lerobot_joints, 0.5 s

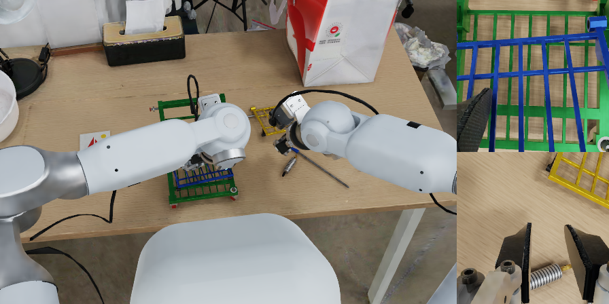R joints 40 40 -83 94 100 -41 22, 648 -206 79, 58 12 -81, 49 -84 23, 21. L joints -35 -77 70 -83 -157 8 -77, 594 -28 90, 44 6 -90, 13 -99 -1, 80. Camera -122 22 1037, 62 -8 -78, -13 -99 0
{"right_j1.pos": 39.5, "right_j2.pos": 40.1, "right_j3.pos": -82.8, "right_j4.pos": 94.1, "right_j5.pos": 99.5, "right_j6.pos": -41.4, "right_j7.pos": 22.5, "right_grip.pos": 22, "left_j1.pos": -35.0, "left_j2.pos": -76.9, "left_j3.pos": 69.6, "left_j4.pos": -83.0, "left_j5.pos": -157.3, "left_j6.pos": 8.0, "left_j7.pos": -77.5, "left_grip.pos": 82}

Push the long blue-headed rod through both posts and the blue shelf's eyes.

{"right_j1.pos": 52.0, "right_j2.pos": 47.9, "right_j3.pos": -99.8, "right_j4.pos": 84.6, "right_j5.pos": 103.3, "right_j6.pos": -41.6, "right_j7.pos": 7.2, "right_grip.pos": 23, "left_j1.pos": -34.7, "left_j2.pos": -76.9, "left_j3.pos": 69.4, "left_j4.pos": -82.8, "left_j5.pos": -157.2, "left_j6.pos": 8.1, "left_j7.pos": -77.5, "left_grip.pos": 41}
